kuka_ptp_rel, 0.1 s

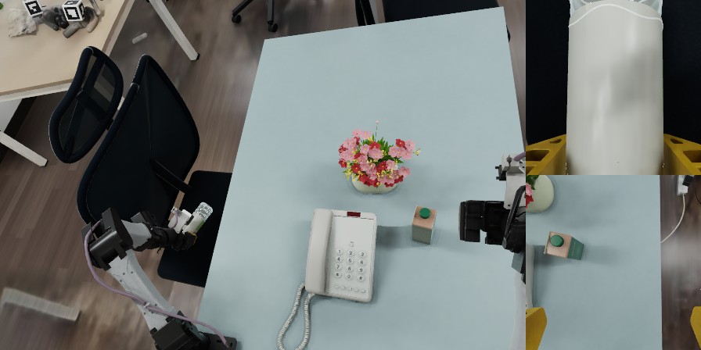R joints -12 76 98 -85 -6 -10, 269 -345 318, 47 2 -88, 1 -100 -2, 94. L joints 43 148 74 2 23 67, 362 567 -168, 47 -8 -88, -43 -89 -15, 51. Camera 3 -203 974, 43 37 -82, 18 -93 -33

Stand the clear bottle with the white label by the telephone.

L: PTP_REL {A1 -1.47, A2 -3.98, A3 0.30, A4 -5.06, A5 -1.11, A6 1.23}
L: GRIP(10.4)
